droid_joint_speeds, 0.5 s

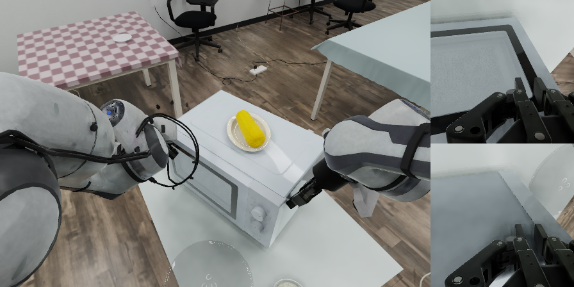R joints 36 -24 -34 -153 20 134 -58, 397 -165 229, 2 46 -89, -74 60 29, 19. L joints -9 5 -2 -138 -38 175 67, 607 197 208, 51 -16 -84, 60 77 22, 19. Camera 11 13 826, 71 4 -70, 3 -100 -3

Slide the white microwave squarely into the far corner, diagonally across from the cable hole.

[-0.04, -0.02, -0.06, -0.05, -0.08, -0.07, -0.02, 0.79, 0.01, -0.04, 0.04, -0.11, 0.05, -0.05, -0.02, 0.79]
